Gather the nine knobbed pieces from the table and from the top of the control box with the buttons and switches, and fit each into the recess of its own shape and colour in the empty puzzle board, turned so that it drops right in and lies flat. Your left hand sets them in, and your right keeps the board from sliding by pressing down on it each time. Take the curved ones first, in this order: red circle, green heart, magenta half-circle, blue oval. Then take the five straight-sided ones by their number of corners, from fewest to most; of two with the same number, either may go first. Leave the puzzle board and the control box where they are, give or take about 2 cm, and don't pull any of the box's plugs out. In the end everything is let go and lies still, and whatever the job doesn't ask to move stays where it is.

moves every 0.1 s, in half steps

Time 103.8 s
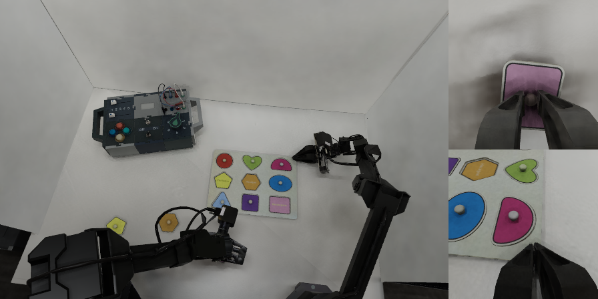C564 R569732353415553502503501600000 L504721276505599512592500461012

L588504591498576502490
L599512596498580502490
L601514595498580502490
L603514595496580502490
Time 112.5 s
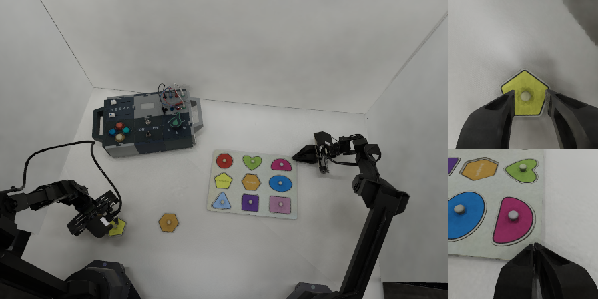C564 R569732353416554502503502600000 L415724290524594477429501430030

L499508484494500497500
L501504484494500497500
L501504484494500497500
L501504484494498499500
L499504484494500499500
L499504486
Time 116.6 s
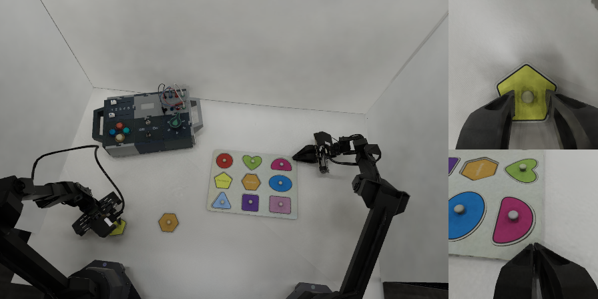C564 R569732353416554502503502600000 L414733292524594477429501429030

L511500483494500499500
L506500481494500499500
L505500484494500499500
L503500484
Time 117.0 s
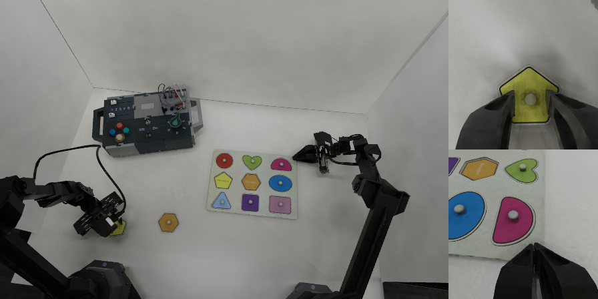C564 R569732353416554502503502600000 L415733292524594477429501429030

L503500484
L503500484
L502500482496500496500
L503502484
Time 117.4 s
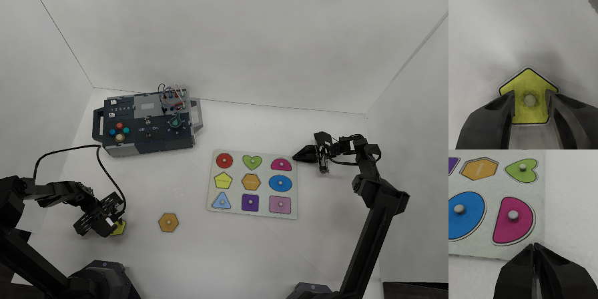C564 R569732353416554502503502600000 L415733292524594476429501430030

L501502488
L501502488
L501502488
L501502488
L501502488
L501502490
L501502490
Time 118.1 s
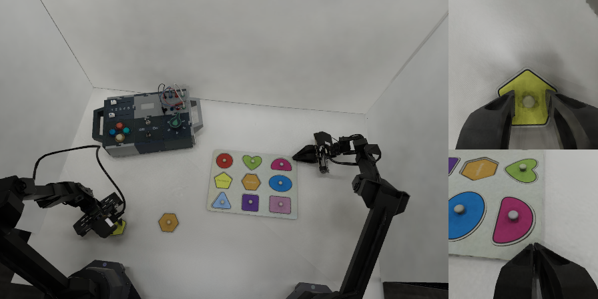C564 R569732353416554502503502600000 L415733291525594476429501430030

L501502492
L501502492
L501502492
L501502494
L501500494
L502500496
L502502496
L499502494
L499502494
L501502494
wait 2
L500502498498500500469
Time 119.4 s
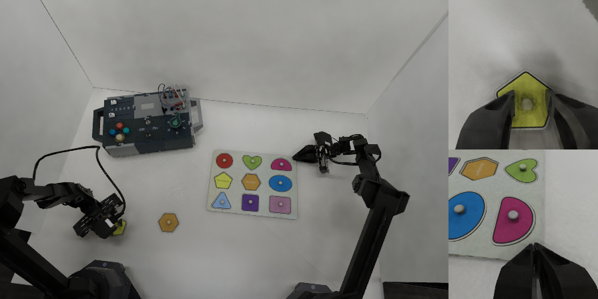C564 R569732353416554502503502600000 L415733290525594475429501429024

L502500498498500500469
L500500498498500500483
L500500498498500500489
L500500498498500500489
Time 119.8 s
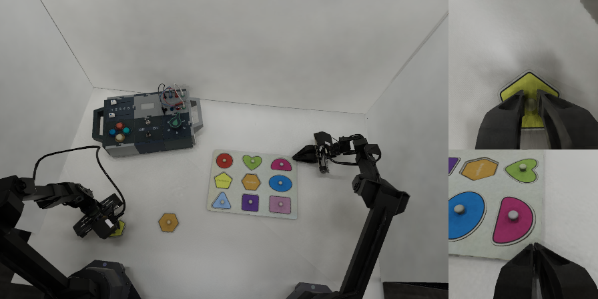C564 R569732353416554502503502600000 L415733290525593475429500430011

L500500500500500500489
L498478504
L497454510
L512440517500496500490
L526438524502494502490
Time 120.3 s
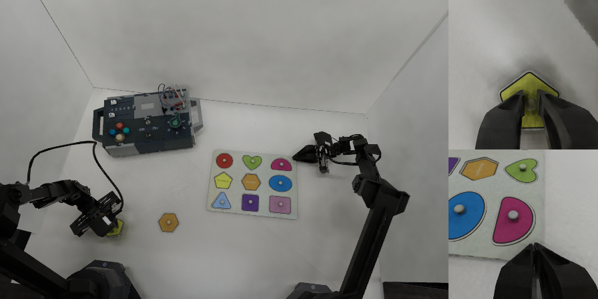C564 R569732353416554502503502600000 L416726290526593474431499428011

L564448543502484502490
L596458560504474502490
L625474569504462500490
L637484574504456500490
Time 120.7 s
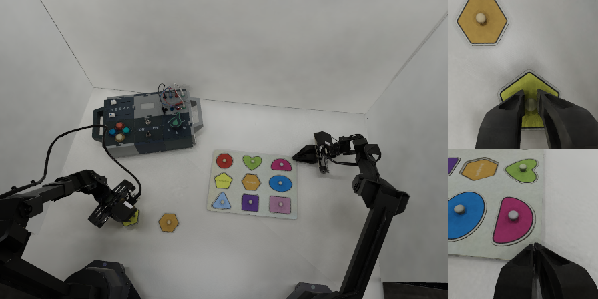C564 R569732353416554502503502600000 L433720298529593479446498416011

L642490580506452499490
L644492582506450499490
L646494583506450499490
L648494583504450500490
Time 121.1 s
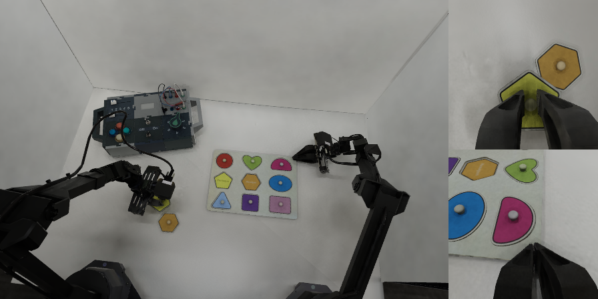C564 R569732353416554502503502600000 L457720311532594490477498403011

L648496583506450499490
L648496583506450497490
L648500583506454497490
L650502585508458497490
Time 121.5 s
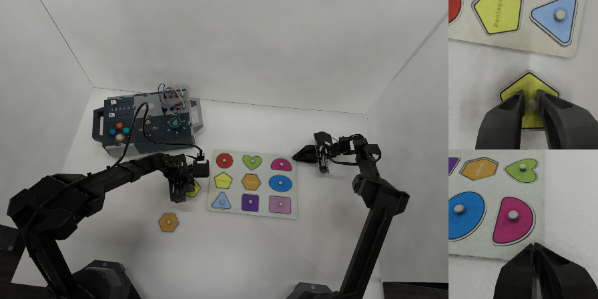C564 R569732353416554502503502600000 L481722323533595500509497400011

L639508574508470499490
L628514561508482499490
L598516541508492497490
L573514526508498497490
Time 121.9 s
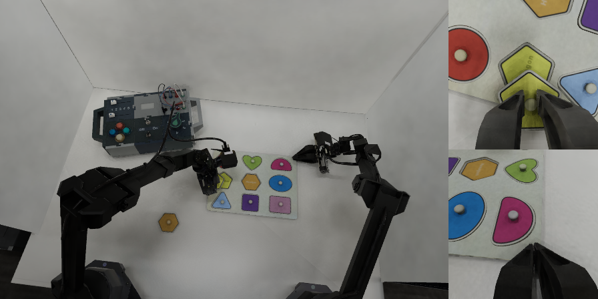C564 R569732353416554502503502600000 L499727330531595505521498402011

L546504518508500495490
L533496515508500495490
L525488514508500495490
L521484514506500495490
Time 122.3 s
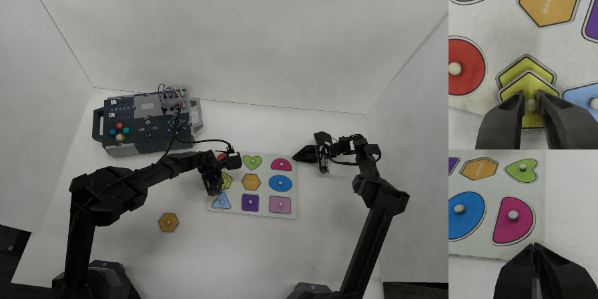C564 R569732353416554502503502600000 L502730331531595505521499402011

L519482514506500495490
L519482514506500495490
L517480515506500495490
L517482513506500495490
L519482512506500495490
L519480512506500495490
L517480515506500495490
L517480515506500495490
L517480515506500495490
L517482513506500495490
L517480513506500495490
L517482513506500495490
L517482513506500495490
L517482513506500495490
R500508496 L527484516506500495490
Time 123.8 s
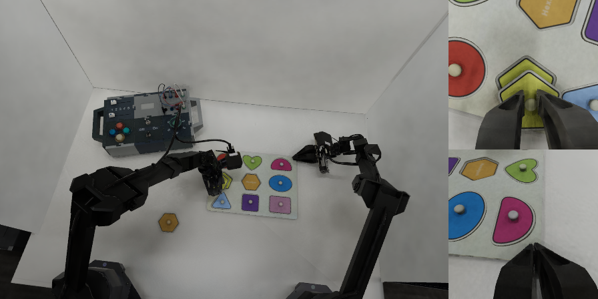C564 R569732353416554502503502600000 L502730331531595505521498402011

R499514492 L536486521506500497490
R497512494 L538488521508500497490
R499512494 L534488517508502495490
R499512494 L527488514506502495490
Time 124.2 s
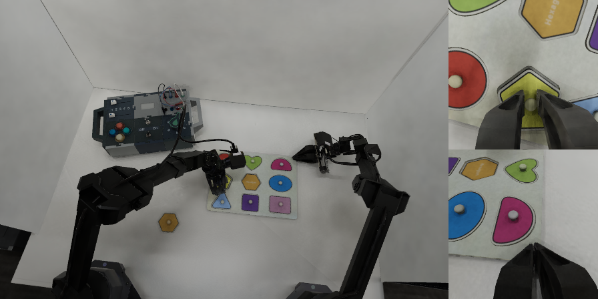C564 R569732353416554502503502600000 L505731332531595506521499402011

R499512494 L524486516506500495490
R499512492 L519486514506500495490
R499512494 L519486512506502495490
R499512494 L517486513506500495490
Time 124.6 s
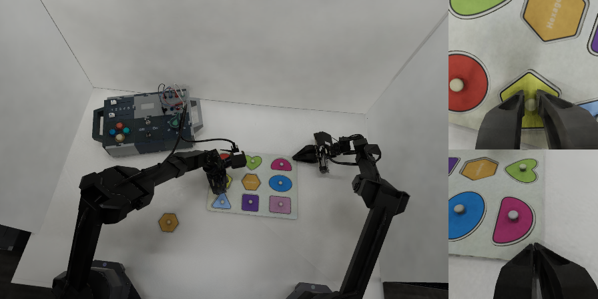C564 R569732353416554502503502600000 L506731332531595506522499402011

R499512494 L517486511506500497490
R499512494 L517486513506500497490
R497512492 L517484511506502495490
R497512492 L515486511506502495490
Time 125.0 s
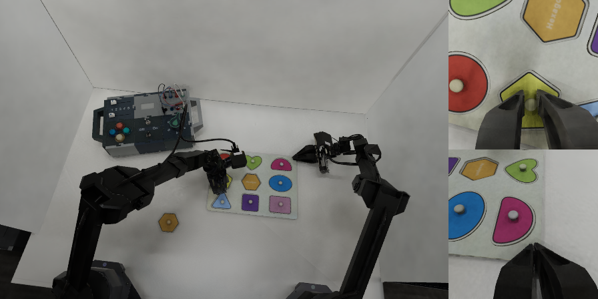C564 R569732353416554502503501600000 L506731332531595506521499402011

R499512494 L515486511506500495490
R499512494 L515486511506500497490
R499512494 L513486513506500497490
R499512494 L515486511506500497490
R497512492 L515486511506500495490
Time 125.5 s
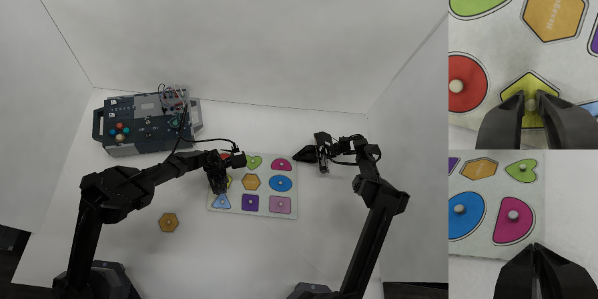C564 R569732353416553502503501600000 L506731332531595506521499402011

R497512492 L515486511506500495490
R499512494 L515486511
R499512494 L515486511
R497512492 L513486511
R499512492 L513486511
R499512492 L513488511
R499512492 L513488509
R499512494 L515488509
R499512492 L513492509
R497512492 L513490511506500497521
R497512492 L513490509504500498521
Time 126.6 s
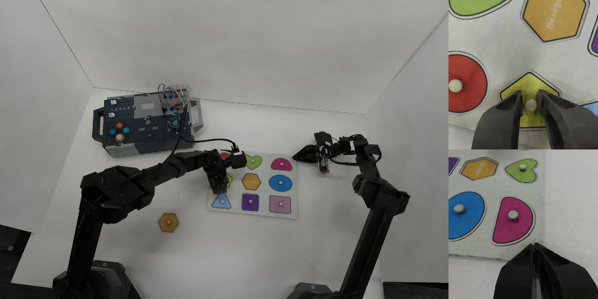C564 R570732353415553502503501600000 L506732333531595506521499402022

R497512492 L513488509504500498516
R497512492 L513488509
R497512492 L515458511
R497512492 L517430515
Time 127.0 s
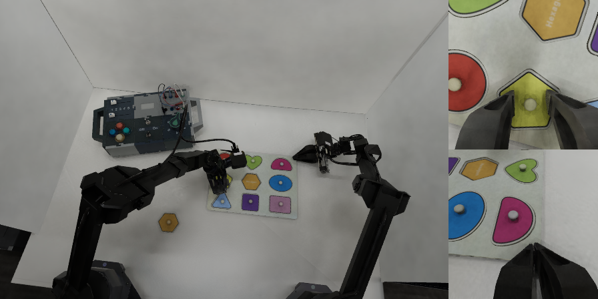C564 R570732353415553502503501600000 L505731332530595505522498402031

R497512492 L505408508506498497500
R497512492 L496392504510496497500
R497512492 L460404475507488505500
R497512492 L427424450503482514500
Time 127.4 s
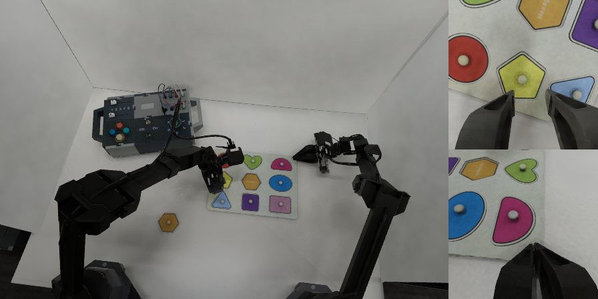C564 R570732353416553502503501600000 L499720328525597505527498404031

R498506496 L402444432500478518500
R498500500 L391460425500476520500
L382478418498474522500
L378488416496474522500
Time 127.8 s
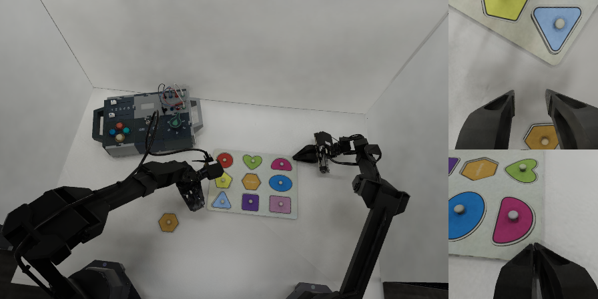C564 R570732353415553502503502600000 L478716312510599504543499410031

L380502418494474521500
L382512420494474519500
L406524438495480514500
L431530452499486508500
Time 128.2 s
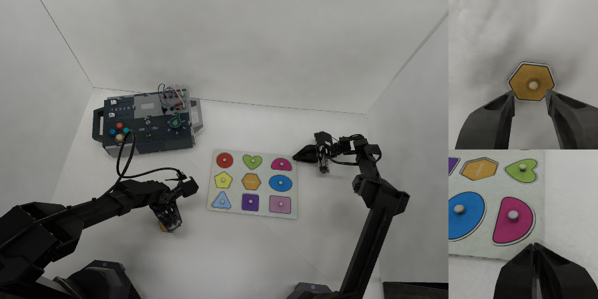C564 R570732353415553502503502600000 L458720298497600498555500417031

L470534475502492504500
L499534490
L508524499
L510510503
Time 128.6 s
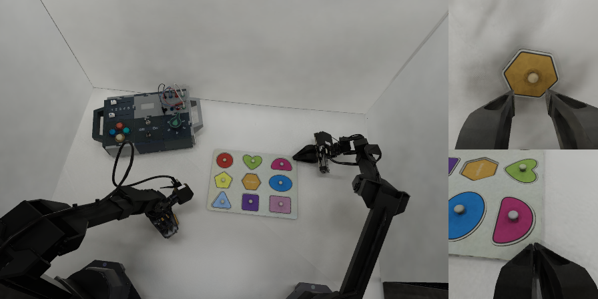C564 R570732353415553502503502600000 L456725295496600498558501418031

L508502505
L506500503
L506500503
L508500505
L506500503
L506500503
L506500503
L508500505
L506500503
L506498503
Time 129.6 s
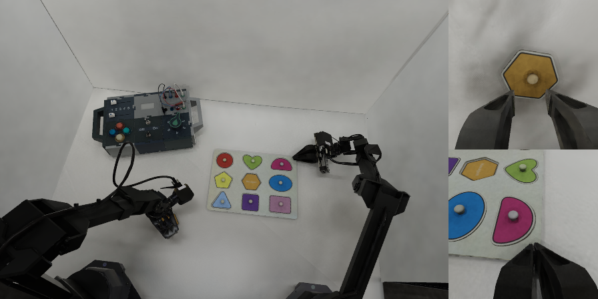C564 R570732353415553502503502600000 L456726295496600498558501418031

L506498503
L507498505
L507498505
L504498504
L504498504
L506498503
L511506507
L517514509
L519520510
L519520510
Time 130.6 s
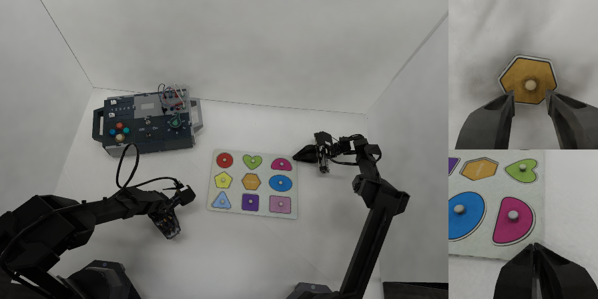C564 R570732353415553502503502600000 L457728295495600498558501418031

L515520511
L511520509
L509516509
L509514509
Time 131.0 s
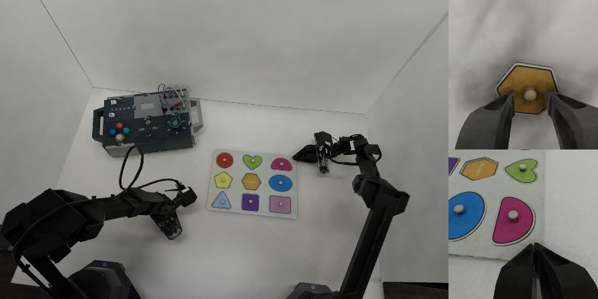C564 R570732353415553502503502600000 L458732295495600498557501418031

L509508509502502498468
L509502509502502498468
L509498509502502498482
L509498507502500498489
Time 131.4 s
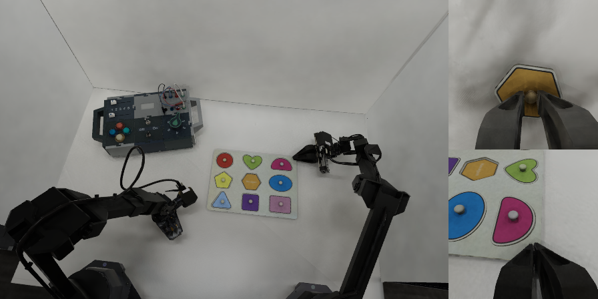C564 R570732353415553502503502600000 L458733295496600498557501418011

L507498509502500498489
L507498509502500498489
L509474511
L513448515
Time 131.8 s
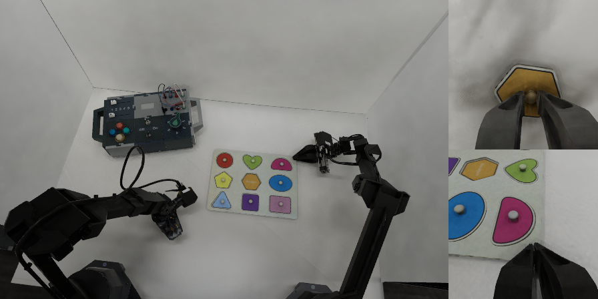C564 R570732353415553502503502600000 L458731295495600497557500418011

L524432526
L535428531506500495490
L566444544
L593458558504502498490
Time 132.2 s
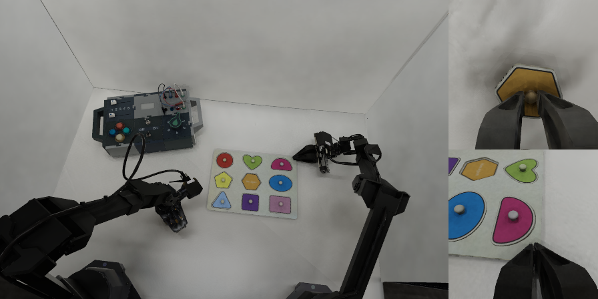C564 R570732353415553502503502600000 L464722300495600498557501418011

L619470574
L631478579502504498490
L636482584
L640484586
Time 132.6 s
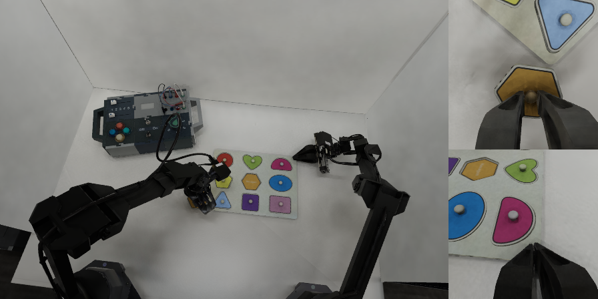C564 R570732353415553502503502600000 L486720313495600498556501417011

L642484586504502498490
L640486584504504498490
L640490584
L640492584
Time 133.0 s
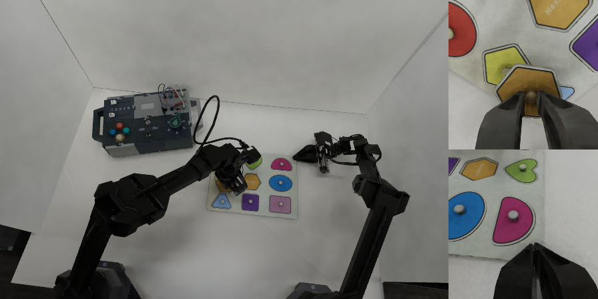C564 R570732353415553502503502600000 L509721327494600497555501416011

L627500569
L613506554
L586506524504502496490
L567502504504502496490
